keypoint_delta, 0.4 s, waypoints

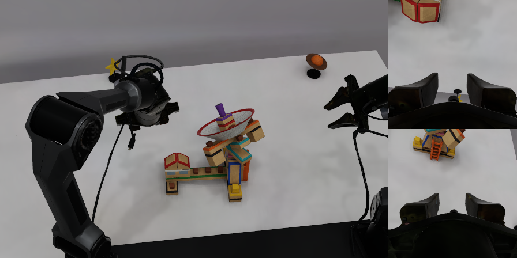R 334 848 829, -61 77 19, -9 -30 95, 43. L -116 847 811, -12 87 48, -96 3 -29, 40. Camera 1047, 0 73 68, 100 0 0

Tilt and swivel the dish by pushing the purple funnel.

R500500500501501496500498505 L456516495494495508506500500
